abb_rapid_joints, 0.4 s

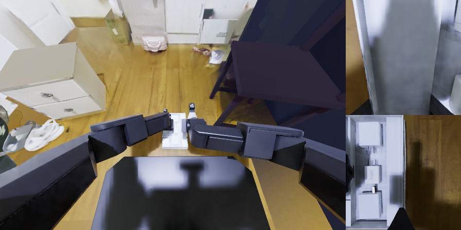R joints -34 20 84 -101 -60 -79 41, 471 -67 207, 42 0 -91, 0 -100 0, 0. L joints 37 -7 -80 49 78 42 -46, 513 71 54, 0 0 -100, 1 -100 0, 45. Torso joints 330. Base. Camera 217 26 761, 50 0 -86, 0 -100 0
T_ROB_R: MoveAbsJ [-34.2,19.9,84.3,-100.9,-60.0,-79.5,40.7], vmax, fine, tool0;
T_ROB_R: g_MoveTo 0.0;
T_ROB_L: MoveAbsJ [37.0,-6.7,-80.4,48.7,77.7,41.7,-46.2], vmax, fine, tool0;
T_ROB_L: g_MoveTo 45.0;
Set_torso [329.8];
Set_base [0.0,0.0,0.0];

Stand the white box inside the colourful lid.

T_ROB_L: MoveAbsJ [37.5,-6.7,-80.3,48.7,77.7,41.7,-46.2], vmax, fine, tool0;
T_ROB_L: g_MoveTo 57.7;
Set_base [-0.1,0.1,0.0];
